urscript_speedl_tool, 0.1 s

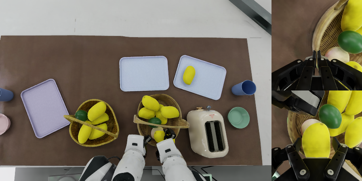R 148 749 -118, -2 94 33, 39 -30 87, 77. L 55 776 -131, 24 95 22, 70 -33 63, 6. Camera 851, 2 99 16, 100 -2 0

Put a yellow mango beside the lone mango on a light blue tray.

speedl(in_tool([0.004, 0.002, 0.001, 0.04, 0.00, 0.00]), a=5) # right
rq_move(146) # right
speedl(in_tool([0.000, 0.000, 0.000, 0.00, 0.00, 0.00]), a=5) # left
rq_move(255) # left
